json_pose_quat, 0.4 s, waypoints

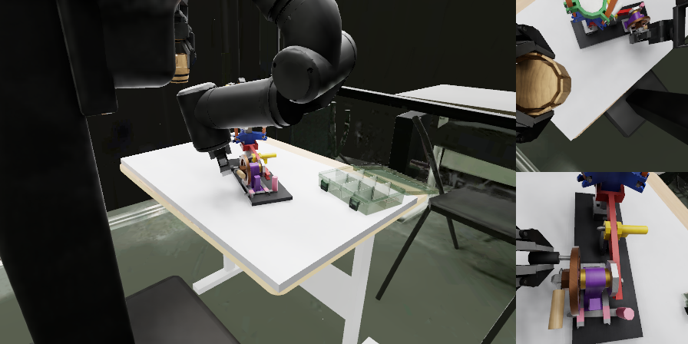R 169 -14 67, 38 24 -89, -35 -86 -38, 17. L 199 266 304, -18 -15 -97, -74 67 3, 68. Camera -279 -695 402, 59 71 -40, 77 -64 0
{"right": {"position": [0.169, -0.014, 0.067], "rotation": [0.163, -0.950, 0.209, -0.162], "gripper": 0.017}, "left": {"position": [0.199, 0.266, 0.304], "rotation": [0.112, 0.406, -0.906, 0.034], "gripper": 0.068}}

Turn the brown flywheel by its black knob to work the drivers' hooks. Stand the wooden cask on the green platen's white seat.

{"right": {"position": [0.170, -0.013, 0.074], "rotation": [0.165, -0.950, 0.209, -0.163], "gripper": 0.000}, "left": {"position": [0.227, 0.217, 0.345], "rotation": [0.104, 0.436, -0.893, 0.040], "gripper": 0.027}}
